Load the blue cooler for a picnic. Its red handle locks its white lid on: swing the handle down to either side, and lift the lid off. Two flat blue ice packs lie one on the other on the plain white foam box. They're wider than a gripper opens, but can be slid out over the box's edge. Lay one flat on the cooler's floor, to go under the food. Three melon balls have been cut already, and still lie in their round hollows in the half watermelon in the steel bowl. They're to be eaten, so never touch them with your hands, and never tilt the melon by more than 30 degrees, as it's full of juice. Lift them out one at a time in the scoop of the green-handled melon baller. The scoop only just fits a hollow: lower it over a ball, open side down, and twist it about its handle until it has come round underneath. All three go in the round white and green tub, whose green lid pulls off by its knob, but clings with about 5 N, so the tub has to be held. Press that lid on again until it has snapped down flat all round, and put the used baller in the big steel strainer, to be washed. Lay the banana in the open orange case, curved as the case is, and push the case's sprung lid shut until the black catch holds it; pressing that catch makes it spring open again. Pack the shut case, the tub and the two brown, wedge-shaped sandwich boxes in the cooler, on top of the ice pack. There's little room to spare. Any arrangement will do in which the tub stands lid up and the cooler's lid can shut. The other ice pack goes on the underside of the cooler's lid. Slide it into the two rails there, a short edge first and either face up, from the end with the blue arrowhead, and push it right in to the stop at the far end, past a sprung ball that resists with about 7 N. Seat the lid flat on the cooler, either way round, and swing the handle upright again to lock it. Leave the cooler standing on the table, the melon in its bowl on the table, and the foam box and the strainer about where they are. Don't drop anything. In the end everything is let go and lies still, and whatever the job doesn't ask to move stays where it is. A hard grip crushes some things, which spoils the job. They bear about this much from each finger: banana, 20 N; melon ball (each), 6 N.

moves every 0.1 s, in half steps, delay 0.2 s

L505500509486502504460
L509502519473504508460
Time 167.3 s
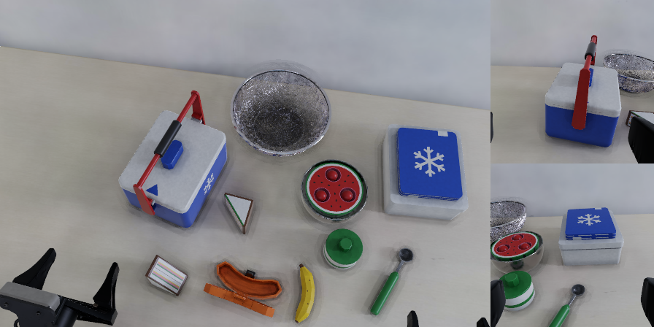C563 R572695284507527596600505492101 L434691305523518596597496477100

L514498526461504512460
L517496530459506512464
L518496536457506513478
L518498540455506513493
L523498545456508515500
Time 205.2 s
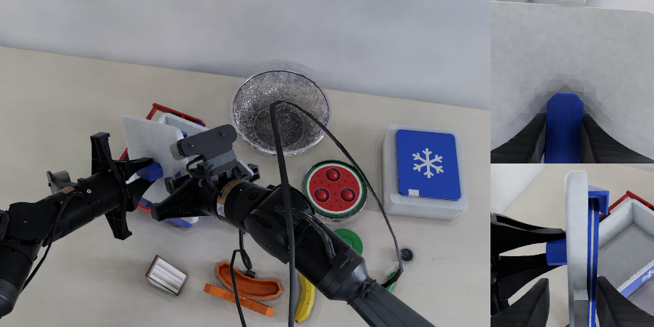C563 R470667327442564550580533550034 L458676338554552567485428568024

R484482515507500507500
R482472515509500509500 L495500505
R484468515510500511500 L497502505
R488466512510500511500 L497502505
R491464507507500509500 L497502505
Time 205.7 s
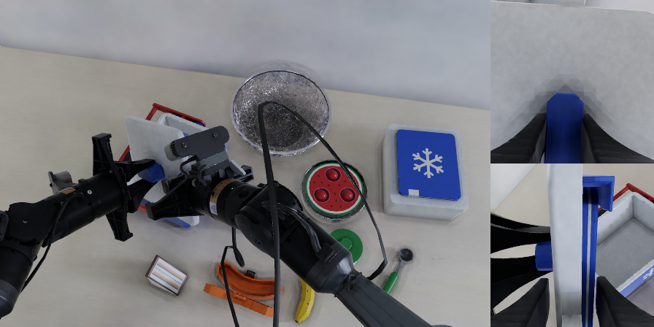C563 R468672329443566549581532550034 L458675337555552566485429568024

R493462505507500509500 L496502503
R495462505507500509500
R495464505507500507500
R495466505507500507500
R496470503507500507500
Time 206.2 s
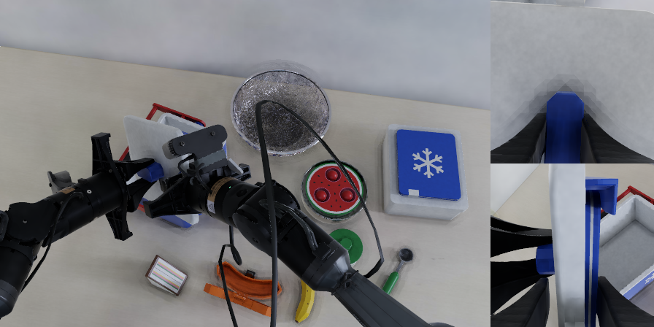C563 R467671329442565550580533550034 L458675338554551566485428568024

R498482502505500503500
R500484500
R500486500
R500488500
R500488500
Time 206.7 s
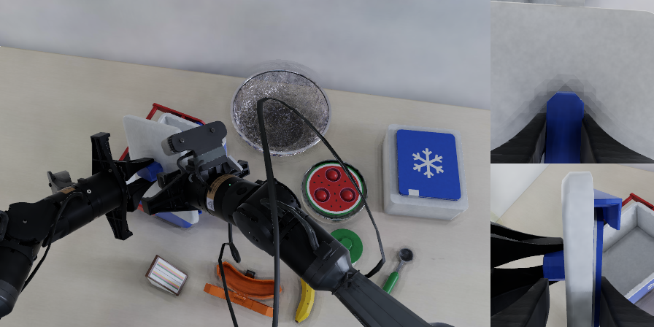C563 R467669330441563551580533550035 L458675338554551567484428568024

R500490498
R500490498
R500492498
R500492498
R500494498
R498496498
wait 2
R511488490
R524478482
R533470475
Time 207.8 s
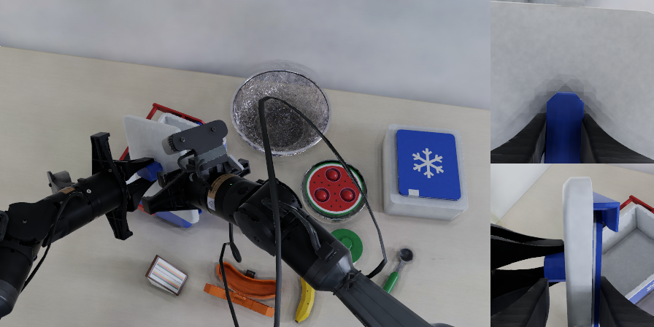C563 R467668330441563551580533551035 L458675338554551567484428568024

R536474470
R536482468
R538502468493500493500
R538514468490500489500
R538518470490500489500
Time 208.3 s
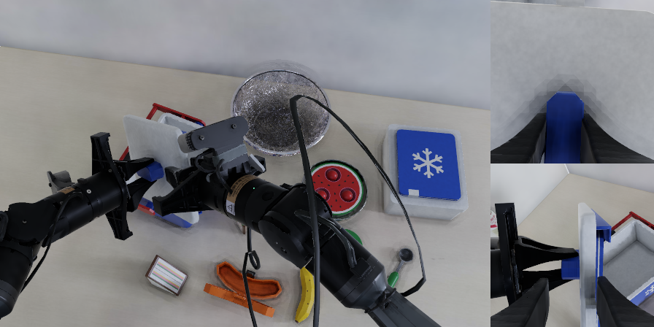C563 R473655325438557554578535552035 L458675338554551567484428568024

R525526476490498489500
R512536484490498489500
R501544494490498487500
R498550500490498487500
R497552505492500489500
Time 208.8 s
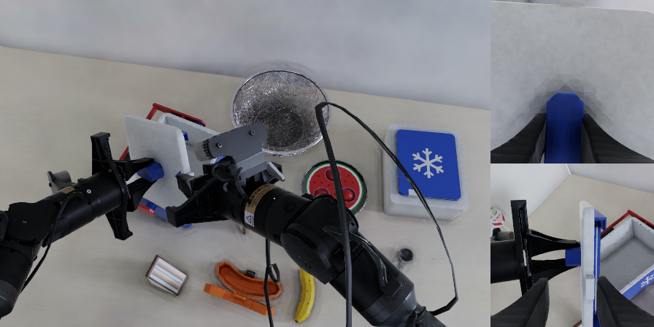C563 R477651320438557554578535552035 L458675338554551567485428568024

R493552509492500489500
R490554512490500489500
R490556516492500489500
R494550515493500491500
R498542510493500493500
